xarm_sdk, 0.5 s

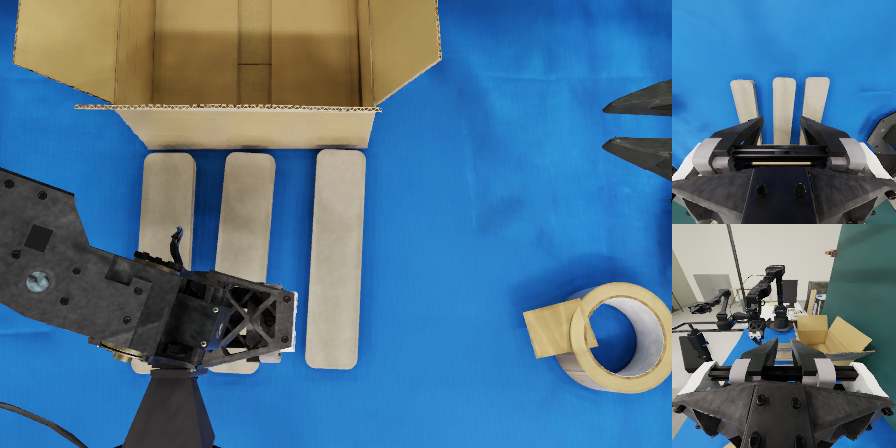R 10 -175 322, 3 100 0, 100 -3 0, 16. L -106 104 128, 0 -3 -100, 1 100 -3, 60. Camera -135 12 681, 21 -2 -98, 1 -100 2
right.set_servo_cartesian([9.7, -175.4, 321.8, 97.3, -89.7, 170.9])
right.set_gripper_position(227)
left.set_servo_cartesian([-105.9, 104.3, 127.8, -178.1, 0.0, 179.5])
left.set_gripper_position(842)

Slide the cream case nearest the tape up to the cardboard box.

right.set_servo_cartesian([9.8, -175.4, 321.7, 95.8, -89.7, 172.3])
right.set_gripper_position(233)
left.set_servo_cartesian([-125.6, 133.5, 136.3, -179.8, 0.2, 179.4])
left.set_gripper_position(850)
